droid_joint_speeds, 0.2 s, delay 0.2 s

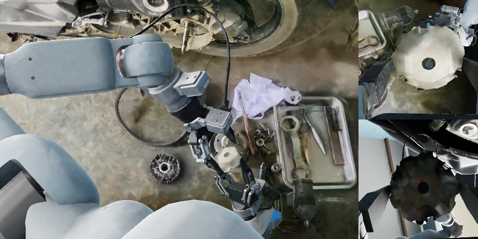R joints -46 67 -49 68 119 -26 -76, 306 113 386, 31 73 62, -15 67 -72, 81. L joints 62 -18 -10 -122 -42 34 48, 306 116 387, 7 -73 -68, -94 -27 19, 81. Camera 74 48 1208, 25 24 -94, 69 -73 0

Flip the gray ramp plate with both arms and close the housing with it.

[0.00, -0.03, 0.01, 0.04, 0.00, 0.02, 0.01, 0.00, -0.07, 0.05, 0.09, 0.01, -0.05, -0.05, -0.03, 0.61]
